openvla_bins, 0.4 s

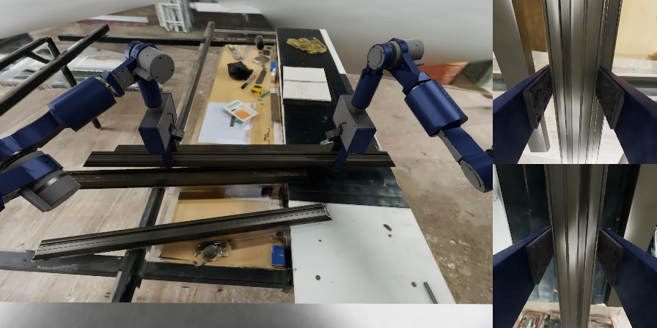R 277 -20 716, 0 67 74, 0 -74 67, 40. L -228 -22 711, -2 67 74, 0 74 -67, 40. Base. Head 0 48. Camera 589, 1 -67 -74

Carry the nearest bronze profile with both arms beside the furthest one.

128 128 128 128 128 128 82 128 128 128 128 128 128 82 144 128 128 128 128
